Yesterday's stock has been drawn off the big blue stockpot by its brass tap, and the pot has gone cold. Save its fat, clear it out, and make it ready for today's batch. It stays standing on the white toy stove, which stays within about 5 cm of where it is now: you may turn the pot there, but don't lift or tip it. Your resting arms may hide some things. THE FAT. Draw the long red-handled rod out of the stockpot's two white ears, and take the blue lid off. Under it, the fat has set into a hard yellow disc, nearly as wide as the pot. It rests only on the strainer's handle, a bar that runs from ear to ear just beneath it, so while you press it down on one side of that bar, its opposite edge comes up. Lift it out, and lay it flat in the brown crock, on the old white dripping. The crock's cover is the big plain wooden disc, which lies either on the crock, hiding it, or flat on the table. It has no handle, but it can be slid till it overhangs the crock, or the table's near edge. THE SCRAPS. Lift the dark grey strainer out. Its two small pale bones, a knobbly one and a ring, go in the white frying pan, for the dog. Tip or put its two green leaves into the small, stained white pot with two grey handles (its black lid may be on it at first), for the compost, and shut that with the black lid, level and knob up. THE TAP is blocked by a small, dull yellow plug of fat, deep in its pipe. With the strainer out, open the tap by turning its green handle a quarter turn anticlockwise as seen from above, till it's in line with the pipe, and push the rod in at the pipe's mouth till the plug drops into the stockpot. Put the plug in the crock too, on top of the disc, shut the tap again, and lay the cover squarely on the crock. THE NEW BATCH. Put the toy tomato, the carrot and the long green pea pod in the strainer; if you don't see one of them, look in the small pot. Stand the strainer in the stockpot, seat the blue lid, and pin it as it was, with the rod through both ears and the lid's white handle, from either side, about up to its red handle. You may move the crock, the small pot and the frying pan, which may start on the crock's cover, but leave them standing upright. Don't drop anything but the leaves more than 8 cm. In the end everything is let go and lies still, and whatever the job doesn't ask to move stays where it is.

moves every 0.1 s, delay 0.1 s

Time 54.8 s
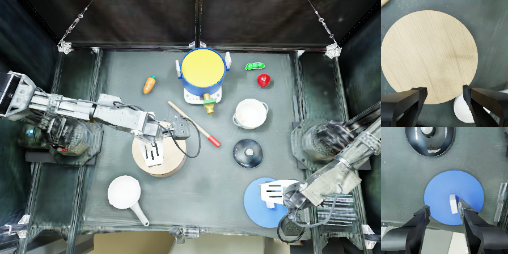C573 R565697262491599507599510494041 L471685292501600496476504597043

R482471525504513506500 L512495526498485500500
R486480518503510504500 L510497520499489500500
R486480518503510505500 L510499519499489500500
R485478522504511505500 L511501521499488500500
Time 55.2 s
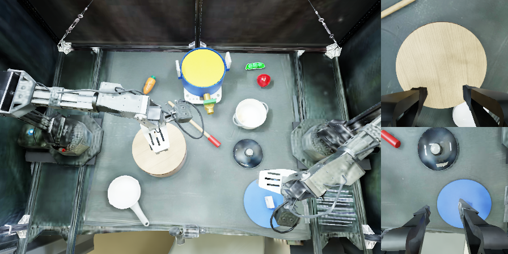C573 R561689269487598513597515482041 L473684300502600494462506592043

R482473527505513506500 L513502528499485501500
R487482519503510504500 L510502521499489501500
R486485520503510505500 L510502521499489500460
R482484525504512506500 L511502523499486500460
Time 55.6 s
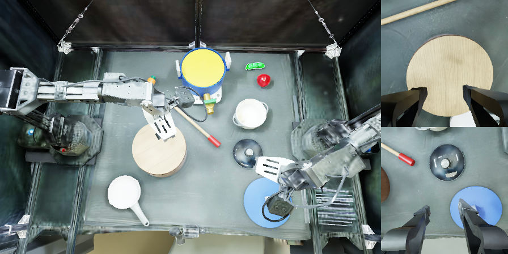C573 R557683277483597519593522471041 L475684308503600494449507586036

R480483531505514506500 L513501528498484500471
R479487534505515506500 L514501531498484500491
R478491535505514507500 L514502531498484500500
R477493536505514507500 L513502530499484501500
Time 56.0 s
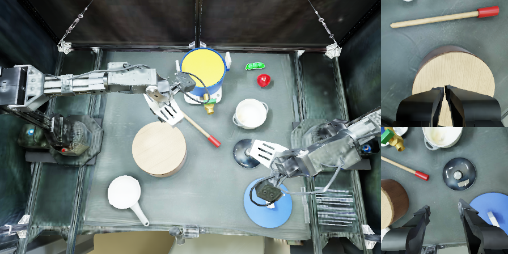C573 R551678287480594527586530459041 L478684317505600492435509575000

R476496536505514507500 L513502529498484501500
R476499537505514507500 L513501530498484500500
R476500537505514507500 L513501531498484500500
R482500524503509505500 L509502521499490500500
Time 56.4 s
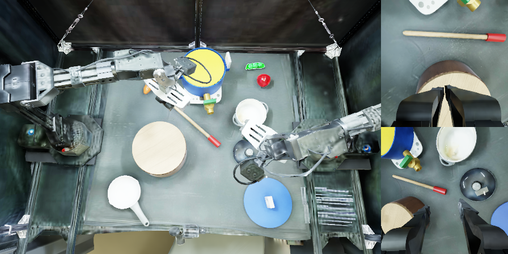C573 R545677300477591535575539447041 L481684327506599491422510561000

R482500525504509504500 L509501520499490500500
R479500529504511505500 L511502523499487500500
R476500537505514506500 L513502528499485500500
R482500526504510505500 L508502522499489500500
